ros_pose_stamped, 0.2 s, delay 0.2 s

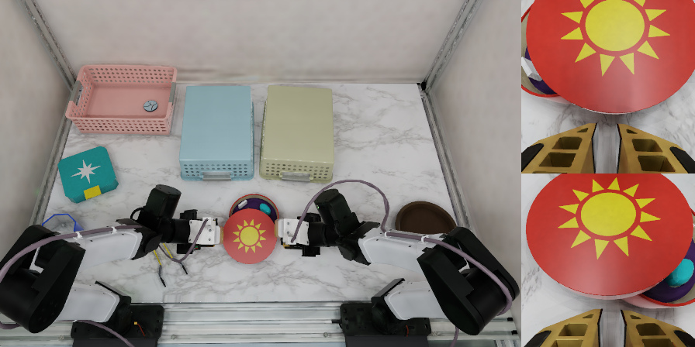R 196 -80 44, 24 70 -67, 95 -2 31, 13. L 204 93 42, 21 -72 -67, -95 2 -32, 12. Camera -170 -2 969, 51 -2 -86, -1 -100 1
right_pose: {position: {x: 0.1964, y: -0.0800, z: 0.0444}, orientation: {x: -0.611, y: -0.681, z: -0.370, w: 0.160}}
right_gripper: {position: 0.0128}
left_pose: {position: {x: 0.2037, y: 0.0934, z: 0.0419}, orientation: {x: 0.592, y: -0.694, z: 0.373, w: 0.169}}
left_gripper: {position: 0.0120}

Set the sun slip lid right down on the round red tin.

right_pose: {position: {x: 0.1963, y: -0.0791, z: 0.0432}, orientation: {x: -0.611, y: -0.681, z: -0.370, w: 0.161}}
right_gripper: {position: 0.0116}
left_pose: {position: {x: 0.2017, y: 0.0933, z: 0.0339}, orientation: {x: 0.599, y: -0.695, z: 0.357, w: 0.178}}
left_gripper: {position: 0.0118}
